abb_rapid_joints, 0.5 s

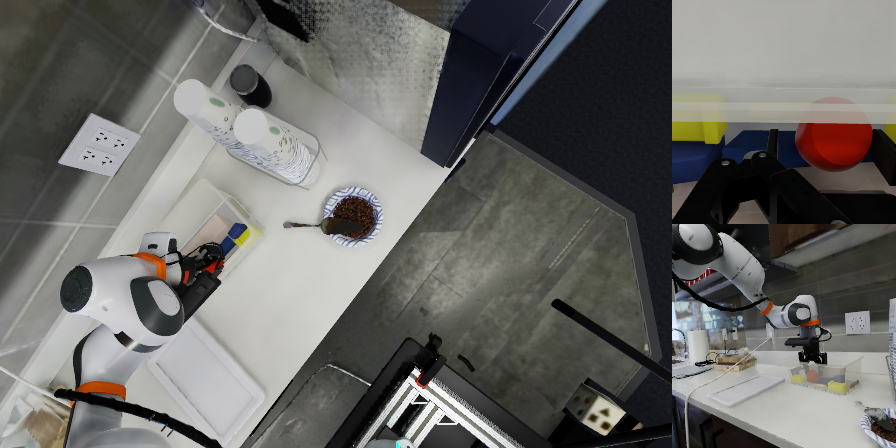R joints -9 32 -5 -97 2 131 -6, 661 -161 55, 0 0 -100, 17 98 0, 70. Camera 316 -489 758, 19 6 -98, -80 -57 -19
MoveAbsJ [-9.4,32.0,-4.9,-96.9,2.3,130.7,-5.8], vmax, fine, tool0;
g_MoveTo 69.9;

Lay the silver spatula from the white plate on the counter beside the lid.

MoveAbsJ [-9.4,31.5,-4.9,-96.9,2.1,130.2,-5.7], vmax, fine, tool0;
g_MoveTo 69.6;
